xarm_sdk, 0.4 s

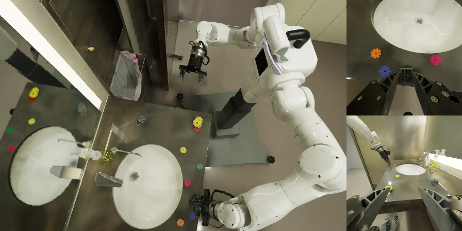R 353 -16 142, 35 90 -26, 93 -37 0, 58. L 383 550 34, 42 -9 -90, -18 -98 2, 29. Camera 479 437 1071, -3 -31 -95, -100 10 0
right.set_servo_cartesian([352.7, -16.5, 142.2, -179.3, -75.0, 67.9])
right.set_gripper_position(577)
left.set_servo_cartesian([382.7, 550.4, 34.0, 179.0, -25.2, -10.2])
left.set_gripper_position(289)

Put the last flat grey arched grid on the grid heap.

right.set_servo_cartesian([352.8, -16.4, 142.2, -179.4, -75.0, 67.9])
left.set_servo_cartesian([384.3, 535.5, 47.1, 178.9, -25.3, -11.2])
left.set_gripper_position(242)
